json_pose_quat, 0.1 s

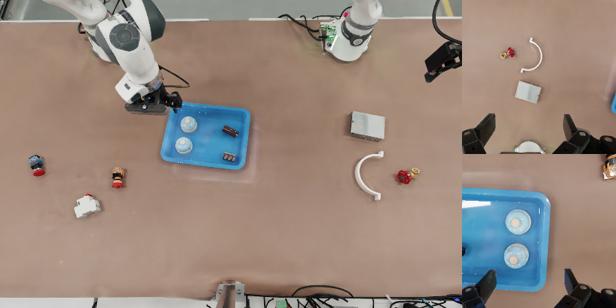R 403 -224 192, 0 1 -100, -3 -100 0, 84. L 508 484 535, -2 4 -100, 9 -100 -4, 84. Camera 865 29 1044, -33 -2 -94, -1 100 -1
{"right": {"position": [0.403, -0.224, 0.192], "rotation": [0.002, -1.000, 0.015, 0.002], "gripper": 0.084}, "left": {"position": [0.508, 0.484, 0.535], "rotation": [0.022, -0.999, -0.044, 0.007], "gripper": 0.084}}

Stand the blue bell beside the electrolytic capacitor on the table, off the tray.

{"right": {"position": [0.395, -0.200, 0.162], "rotation": [0.000, -1.000, 0.020, -0.004]}}
